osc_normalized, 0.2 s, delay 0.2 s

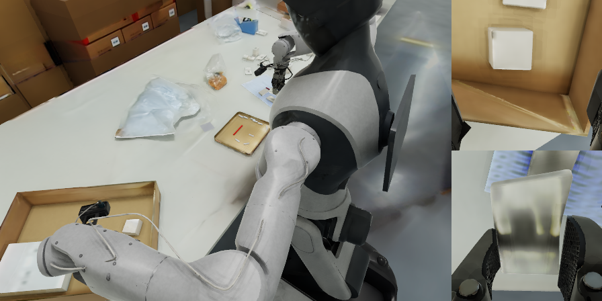R 334 -477 88, 0 0 -100, 1 -100 0, 39. L 311 566 167, 29 -24 -93, -64 -77 0, 80. Camera -95 609 874, 38 -55 -74, -82 -57 0

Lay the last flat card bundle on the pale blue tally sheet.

[-0.014, -0.174, -0.028, -0.001, 0.000, -0.142, 1.00, 0.000, 0.000, 0.000, 0.000, 0.000, 0.000, -0.32]
